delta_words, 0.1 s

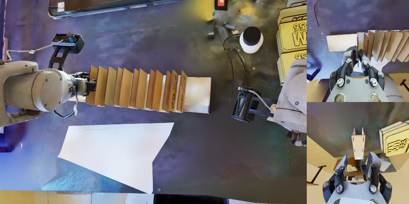R 124 755 61, 8 100 -4, 30 2 95, 59. L -376 758 161, 2 97 23, 99 0 -12, 3. Camera 859, -26 96 13, 97 26 0

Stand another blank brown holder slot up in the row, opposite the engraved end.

R down 1 open 2 L away 2 tipaway 0 close 3
